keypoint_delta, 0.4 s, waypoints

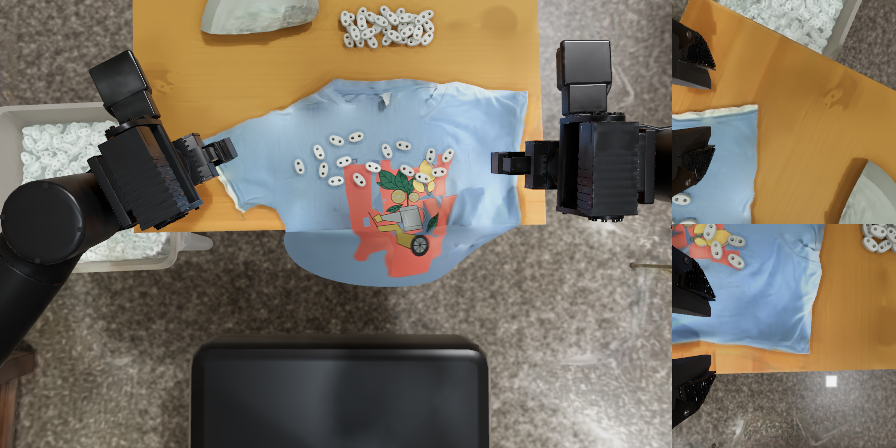R 245 832 118, -1 98 17, 100 1 1, 35. L -191 831 114, -3 98 18, 91 -5 42, 35. Camera 907, -1 100 4, 100 1 0

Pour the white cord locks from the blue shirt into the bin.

R501517521508503475499502473 L507515520496505477507502474
